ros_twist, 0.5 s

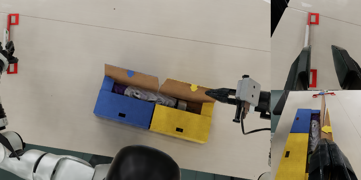R 284 -96 182, -8 93 -35, 100 8 1, 0. L 258 476 92, 72 31 -62, 43 -90 5, 29. Camera 77 26 922, 21 7 -98, 33 -95 0

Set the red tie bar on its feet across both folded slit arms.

right_twist: {linear: {x: 0.000, y: 0.000, z: 0.000}, angular: {x: 0.00, y: 0.00, z: 0.00}}
right_gripper: {position: 0.000}
left_twist: {linear: {x: -0.001, y: 0.022, z: -0.029}, angular: {x: 0.00, y: 0.02, z: 0.12}}
left_gripper: {position: 0.029}
